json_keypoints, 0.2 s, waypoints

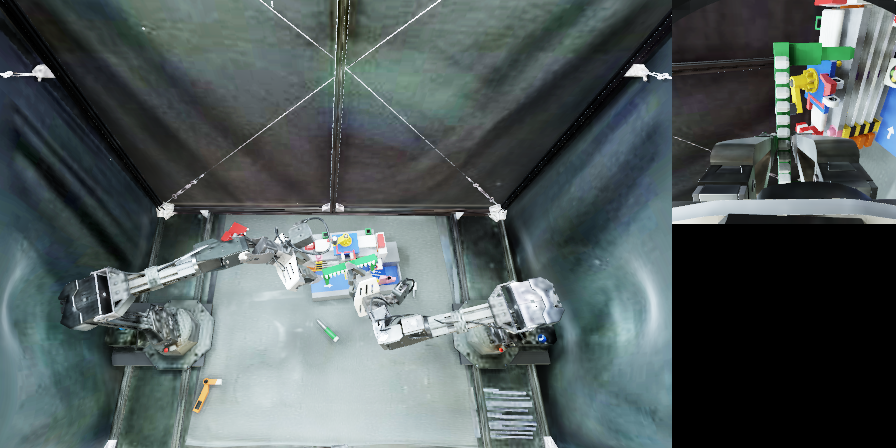R 131 -39 257, 89 31 -33, -33 -5 -94, 11. L 112 53 283, 2 -73 -68, 90 32 -31, 42. Camera -204 28 1219, 43 -3 -90, -1 -100 3
{"right": {"points": [23.9, -76.4, 296.6, 136.0, -38.2, 271.9, 125.9, -39.6, 243.0]}, "left": {"points": [109.3, 140.6, 364.8, 139.5, 62.5, 273.5, 84.3, 43.0, 292.7]}}

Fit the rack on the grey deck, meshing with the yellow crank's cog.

{"right": {"points": [23.5, -73.7, 291.6, 134.1, -35.3, 263.5, 128.0, -36.8, 244.6]}, "left": {"points": [109.3, 140.6, 364.8, 139.0, 62.3, 273.7, 84.6, 43.1, 292.7]}}
